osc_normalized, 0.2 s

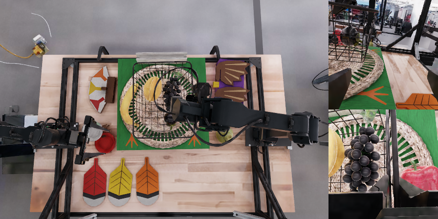R 127 -105 239, 45 18 -87, 2 -98 -19, 2. L -28 219 194, -11 -99 -3, -98 11 15, 80. Camera -2 -3 920, 13 -1 -99, 0 -100 1

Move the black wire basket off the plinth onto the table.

[0.001, -0.001, 0.044, 0.000, 0.000, 0.000, 1.00, 0.000, 0.000, 0.000, 0.000, 0.000, 0.000, -1.00]
